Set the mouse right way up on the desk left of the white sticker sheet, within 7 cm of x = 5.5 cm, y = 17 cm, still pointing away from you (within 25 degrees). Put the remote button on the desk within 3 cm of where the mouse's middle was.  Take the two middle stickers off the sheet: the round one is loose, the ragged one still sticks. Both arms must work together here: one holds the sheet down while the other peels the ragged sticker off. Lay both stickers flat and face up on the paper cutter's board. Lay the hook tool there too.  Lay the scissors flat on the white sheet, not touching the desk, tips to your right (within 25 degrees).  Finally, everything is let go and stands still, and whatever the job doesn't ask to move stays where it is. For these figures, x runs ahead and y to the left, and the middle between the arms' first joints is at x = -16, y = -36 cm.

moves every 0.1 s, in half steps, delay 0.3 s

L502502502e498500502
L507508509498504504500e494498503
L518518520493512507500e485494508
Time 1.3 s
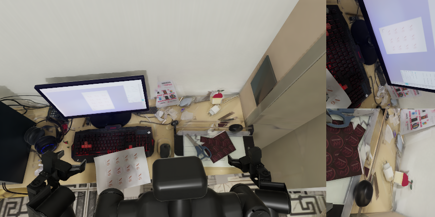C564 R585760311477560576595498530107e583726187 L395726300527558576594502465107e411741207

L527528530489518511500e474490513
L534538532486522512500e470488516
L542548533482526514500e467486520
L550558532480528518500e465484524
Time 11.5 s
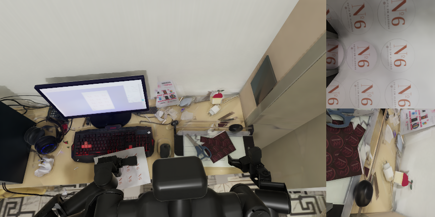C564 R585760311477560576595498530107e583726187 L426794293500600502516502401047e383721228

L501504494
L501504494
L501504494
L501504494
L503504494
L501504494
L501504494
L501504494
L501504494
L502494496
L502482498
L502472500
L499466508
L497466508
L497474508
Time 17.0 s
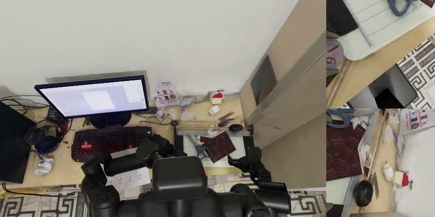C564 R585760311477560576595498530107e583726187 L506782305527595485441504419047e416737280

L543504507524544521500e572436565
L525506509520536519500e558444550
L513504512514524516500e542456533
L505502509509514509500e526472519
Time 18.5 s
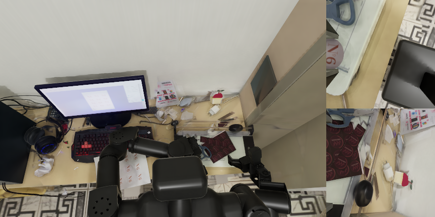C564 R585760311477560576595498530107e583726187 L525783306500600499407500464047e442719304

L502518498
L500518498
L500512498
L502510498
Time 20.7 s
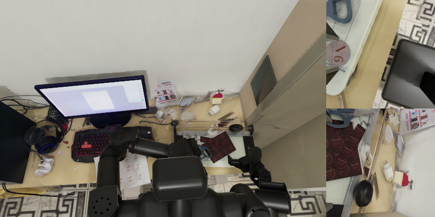C564 R585760311477560576595498530107e583726187 L525784305500600499407500464040e442719304

L501500508498498500500e500498500
L503504527492494499500e502496502
L506506551484488498500e503492504
L509502570479480493500e505490507
L514492578473476489500e507488507
L518482581472474482500e507488507
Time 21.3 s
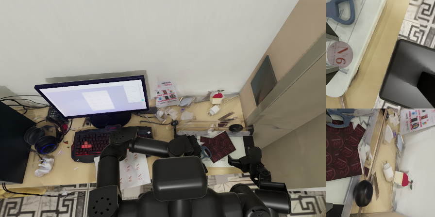C564 R585760311477560576595498530107e583726187 L526784308500600494408498462040e442718305

L521476577474474479500e507488507
L518474563480478479500e505490505
L511480542490486487500e504494502
L504492517497494496500e502498500
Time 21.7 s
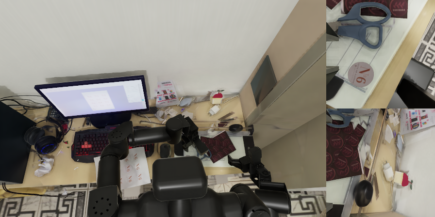C564 R585760311477560576595498530107e583726187 L529782322513596475415498448040e443716306

L504498502
hold
hold
hold
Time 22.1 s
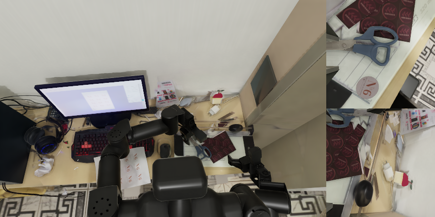C564 R585760311477560576595498530107e583726187 L531779329522593470419500441040e444715306

hold
L512500501
L524500503
L530500500
L524500499
L512512499
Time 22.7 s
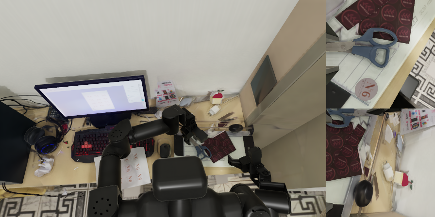C564 R585760311477560576595498530107e583726187 L532779329522593470419500441040e445715306

L502524500
L498526498
L499526496
L500530498
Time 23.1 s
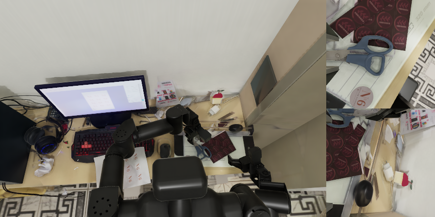C564 R585760311477560576595498530107e583726187 L536780329523593470419501441040e449715306

L498526498
L499516496
L499512496
L498512498
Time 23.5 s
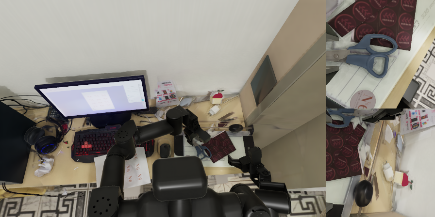C564 R585760311477560576595498530107e583726187 L536785329523593470419500441040e451717306

L498514498
L500510498500502500469
L499506496500502500469
L498504498500500500480
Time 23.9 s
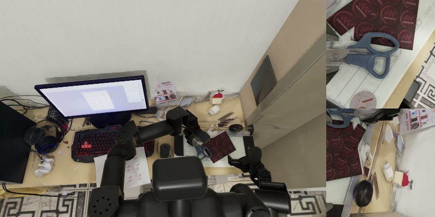C564 R585760311477560576595498530107e583726187 L536787329523593470420500441040e451718305

L498504498500500500490
L498504498500500500490
L498504498500500500490
L498492498
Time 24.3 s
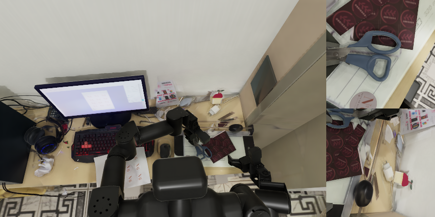C564 R585760311477560576595498530107e583726187 L536787329523592470419501441020e451718305

L498480500
L498470502
L498466504
L496466501
L496474501
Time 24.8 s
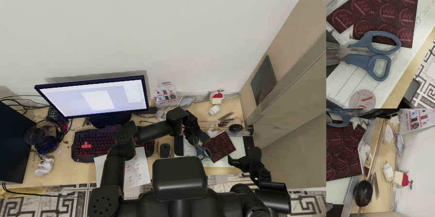C564 R585760311477560576595498530107e583726187 L536786329522593469419500441020e450717305

L492476503
L488474501
L486470502
L488470502
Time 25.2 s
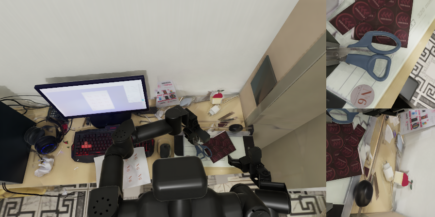C564 R585760311477560576595498530107e583726187 L535781329523593470419500441020e448716306

L494480503
L498490502
L500496500
hold
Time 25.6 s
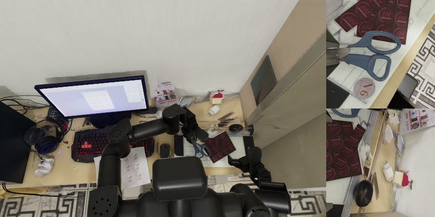C564 R585760311477560576595498530107e583726187 L532777328523593469419500441020e445714307

L502496500
L502496500
hold
hold
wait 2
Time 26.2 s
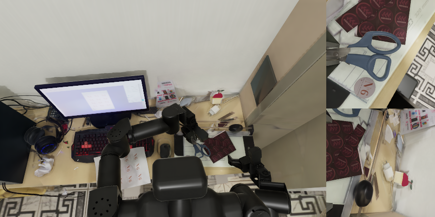C564 R585760311477560576595498530107e583726187 L532776329523593470419500441020e444714307

L496500500e500498500
L486502498502506500490e492498501
L472506501504512500490e480498500
L456512499506518503490e468498498
L440514495508522503490e458496497
L427516489508528503490e446494495
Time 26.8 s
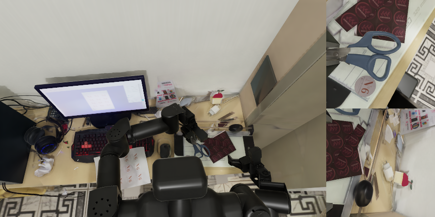C564 R585760311477560576595498530107e583726187 L531775328522593470417502444020e442713307

L413518485508532503490e438492492
L402518482508534503490e433490488
L390518474507538505490e427488485
L381518467505540507490e426486481
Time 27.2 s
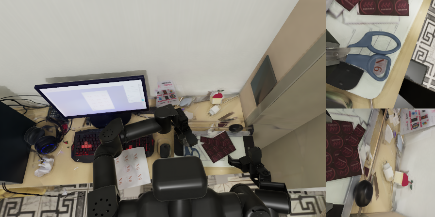C564 R585760311477560576595498530107e583726187 L519777326516594471408503460020e434712306

L374516458503542506490e425484474
L369514453503544506490e421482470
L365510449501544506490e424482466
L364506443499544506490e426480461
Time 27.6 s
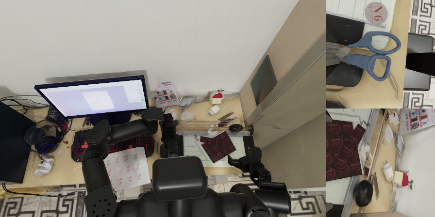C564 R585760311477560576595498530107e583726187 L498780320505596472401502489020e420710303

L365504439497544508490e429480457
L369500437495542507490e435480456
L375498436493540505490e439480454
L381494437493538505490e443480453
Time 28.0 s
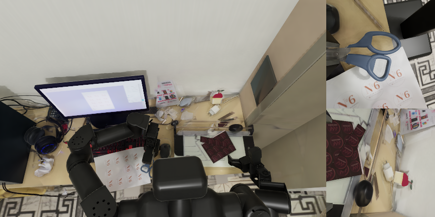C564 R585760311477560576595498530107e583726187 L471781309493596473403499523020e405706296

L391492440494536503490e449480453
L404490444492532503490e455482454
L418490449492526503490e463484459
L431490455494522501490e468486462
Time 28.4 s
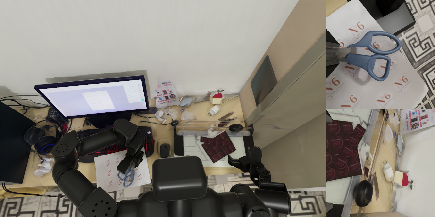C564 R585760311477560576595498530107e583726187 L447780297481595473414497551020e393702287

L444492463496518501490e474488469
L459494473496514501490e483492478
L476498483496508500490e490496487
L489500493e495498493
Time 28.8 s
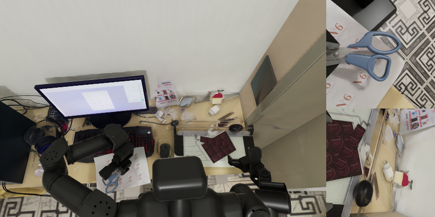C564 R585760311477560576595498530107e583726187 L431778287475593473425499567020e386699279

L494500497
L498500498
hold
hold
